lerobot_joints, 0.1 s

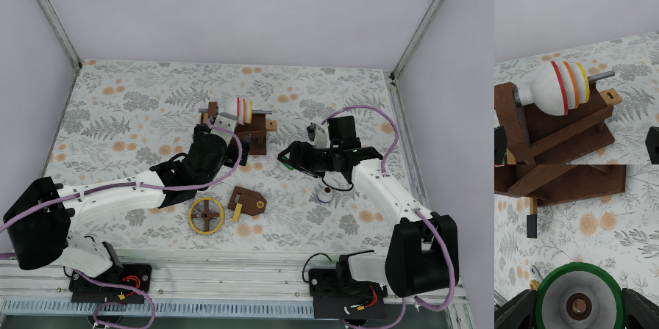R joints 12 74 47 -29 -34 28, 289 -146 144, 34 66 -67, 6 -73 -68, 56. L joints -55 82 51 9 -33 -12, 320 9 226, 89 -33 -32, -35 -94 0, 91. Camera -188 -18 956, 49 -2 -87, 1 -100 3
{"right_j1.pos": 11.8, "right_j2.pos": 73.6, "right_j3.pos": 47.3, "right_j4.pos": -28.6, "right_j5.pos": -34.5, "right_j6.pos": 27.7, "right_grip.pos": 62, "left_j1.pos": -55.4, "left_j2.pos": 82.1, "left_j3.pos": 51.2, "left_j4.pos": 9.0, "left_j5.pos": -32.8, "left_j6.pos": -12.1, "left_grip.pos": 100}

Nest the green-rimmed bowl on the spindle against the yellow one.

{"right_j1.pos": 7.8, "right_j2.pos": 81.8, "right_j3.pos": 55.4, "right_j4.pos": -26.1, "right_j5.pos": -40.2, "right_j6.pos": 46.2, "right_grip.pos": 55, "left_j1.pos": -55.4, "left_j2.pos": 82.1, "left_j3.pos": 51.2, "left_j4.pos": 9.0, "left_j5.pos": -32.8, "left_j6.pos": -12.1, "left_grip.pos": 100}
